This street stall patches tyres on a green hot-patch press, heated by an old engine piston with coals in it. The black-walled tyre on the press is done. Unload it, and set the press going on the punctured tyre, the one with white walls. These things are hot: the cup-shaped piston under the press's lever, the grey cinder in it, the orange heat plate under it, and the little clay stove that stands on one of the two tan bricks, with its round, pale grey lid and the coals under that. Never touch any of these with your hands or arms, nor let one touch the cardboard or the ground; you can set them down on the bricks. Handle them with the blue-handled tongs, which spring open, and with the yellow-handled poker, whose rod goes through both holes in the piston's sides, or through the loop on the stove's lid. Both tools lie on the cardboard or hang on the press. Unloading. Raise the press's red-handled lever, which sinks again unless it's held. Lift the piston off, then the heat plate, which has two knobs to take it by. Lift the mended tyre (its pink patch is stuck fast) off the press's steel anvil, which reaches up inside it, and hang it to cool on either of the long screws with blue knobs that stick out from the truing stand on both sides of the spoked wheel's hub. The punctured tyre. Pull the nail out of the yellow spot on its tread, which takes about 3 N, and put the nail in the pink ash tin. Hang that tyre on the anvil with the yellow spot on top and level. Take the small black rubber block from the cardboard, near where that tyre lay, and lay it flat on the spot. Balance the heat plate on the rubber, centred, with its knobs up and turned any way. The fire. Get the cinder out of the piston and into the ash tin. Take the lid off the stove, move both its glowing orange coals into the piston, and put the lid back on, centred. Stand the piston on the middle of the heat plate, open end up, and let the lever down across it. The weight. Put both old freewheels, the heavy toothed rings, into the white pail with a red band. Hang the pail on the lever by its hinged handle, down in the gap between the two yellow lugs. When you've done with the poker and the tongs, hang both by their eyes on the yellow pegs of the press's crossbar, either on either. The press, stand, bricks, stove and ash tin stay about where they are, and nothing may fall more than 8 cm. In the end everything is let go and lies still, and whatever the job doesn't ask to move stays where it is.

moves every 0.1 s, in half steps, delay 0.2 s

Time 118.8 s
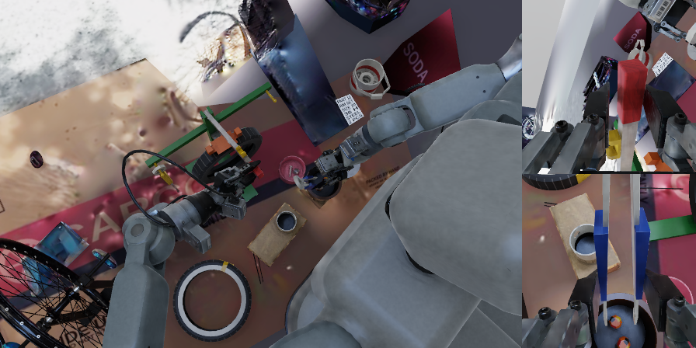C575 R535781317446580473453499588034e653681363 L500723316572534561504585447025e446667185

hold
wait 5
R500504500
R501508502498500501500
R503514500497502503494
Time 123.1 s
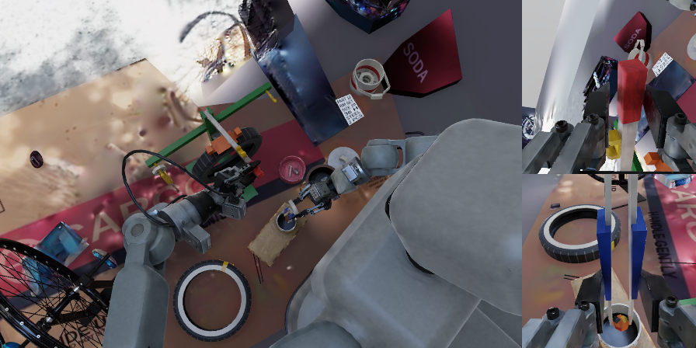C575 R519785295423548458453500588027e661714320 L500723316572534561504585447025e446667185

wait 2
R502512499
R502526499
R502544499
R502554499500500497490
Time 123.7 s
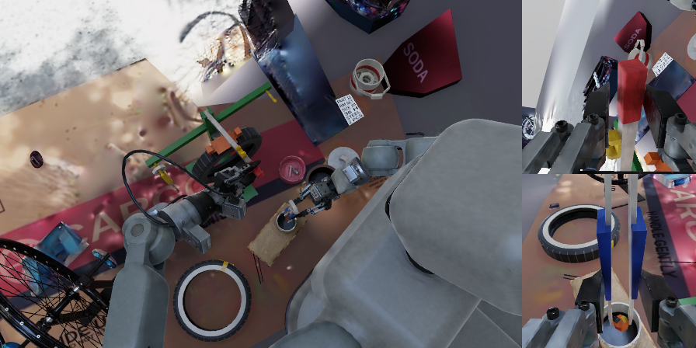C575 R519786296422548459453500588027e660714319 L500723316572534561504585447025e446667185

R502560499
R500560497
R502538499502500499514
R502514499502500499506
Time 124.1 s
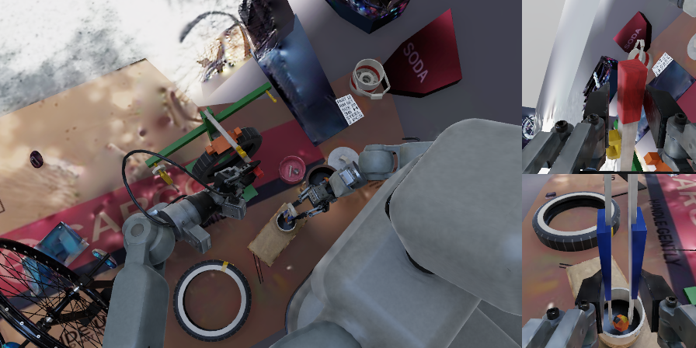C575 R520796296423548459453500588027e658718317 L500723316572534561504585447025e446667185

hold
hold
hold
hold
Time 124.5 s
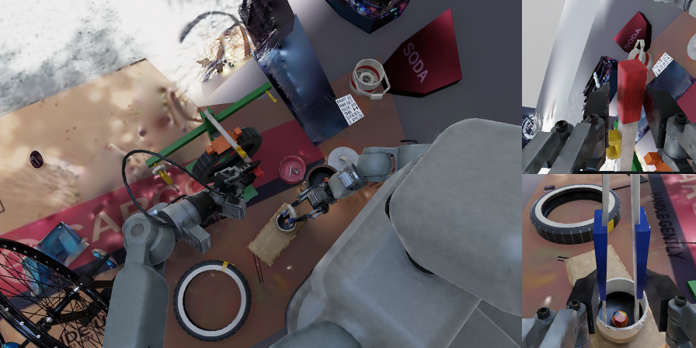C575 R520800295423549459453500588035e657719317 L500723316572534561504585447025e446667185

R497474500
R498448501
R501412502
R501392502
R499426498
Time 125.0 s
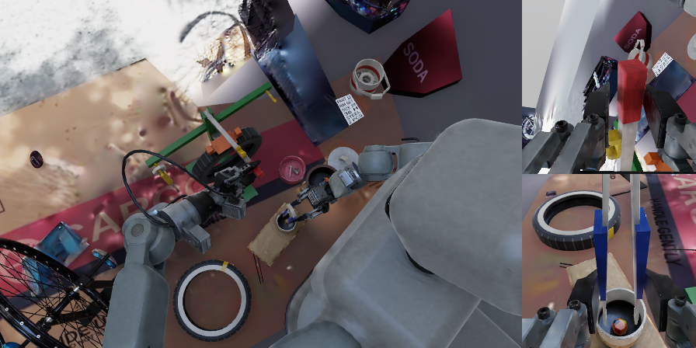C575 R520793295423549459453500588035e658717318 L500723316572534561504585447025e446667185

R499474498
R504502502
R504504502
R504504502
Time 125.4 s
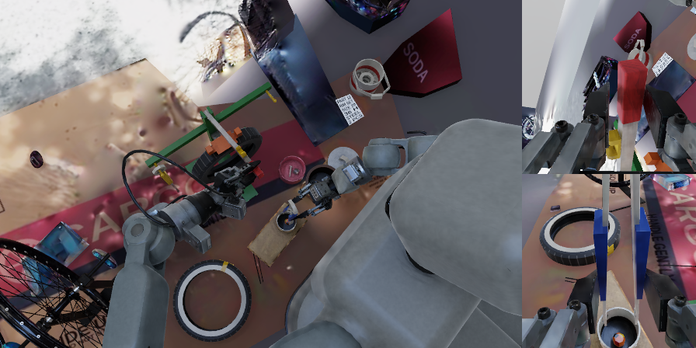C575 R519781295423549459453499588035e662713319 L500723316572534561504585447025e446667185

R504504502
R504504502
R504504502
R504504502
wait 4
R497496505e501504489
R492488521506502498500e497516457
R493480546515506492500e494526417
R504474574515512487500e488530386
R529482600516520478500e479526367
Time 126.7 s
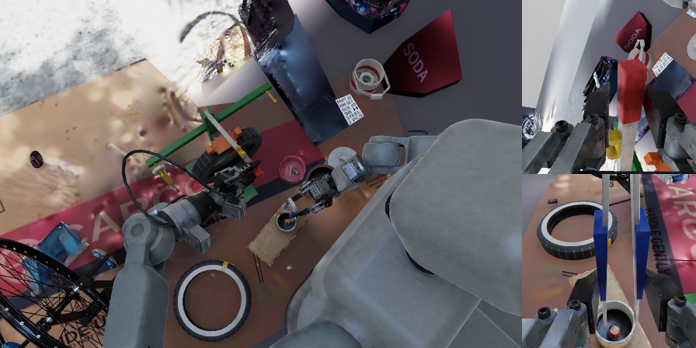C575 R520781298424553461453498588035e661714313 L500723316572534561504585447025e446667185

R562494610513528470500e474516364
R585496601508534469500e472504373
R587498578503532473500e474496398
R561498545500522482500e482496436
